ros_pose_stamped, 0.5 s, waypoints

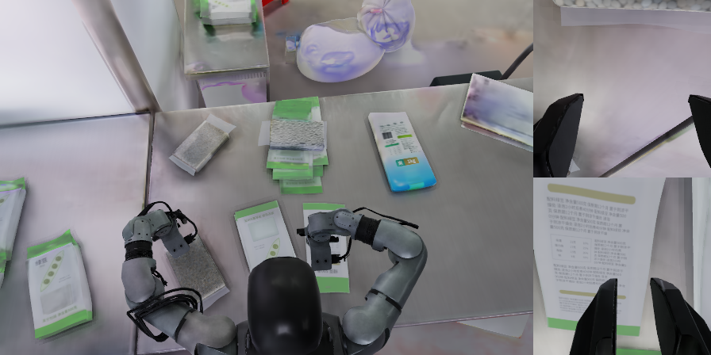R 250 -99 78, 5 -4 -100, 3 100 -3, 20. L 322 302 64, 26 5 -96, -48 87 -8, 65. Camera -17 29 1001, 46 0 -89, -5 -100 -2
right_pose: {position: {x: 0.2499, y: -0.0989, z: 0.0784}, orientation: {x: 0.015, y: 0.999, z: -0.018, w: 0.024}}
right_gripper: {position: 0.0197}
left_pose: {position: {x: 0.3225, y: 0.3024, z: 0.0642}, orientation: {x: -0.252, y: 0.959, z: -0.008, w: 0.132}}
left_gripper: {position: 0.0647}

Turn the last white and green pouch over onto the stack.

right_pose: {position: {x: 0.2531, y: -0.1909, z: 0.0512}, orientation: {x: 0.043, y: 0.997, z: -0.054, w: 0.017}}
right_gripper: {position: 0.0199}
left_pose: {position: {x: 0.3225, y: 0.3024, z: 0.0642}, orientation: {x: -0.252, y: 0.958, z: -0.008, w: 0.133}}
left_gripper: {position: 0.0661}
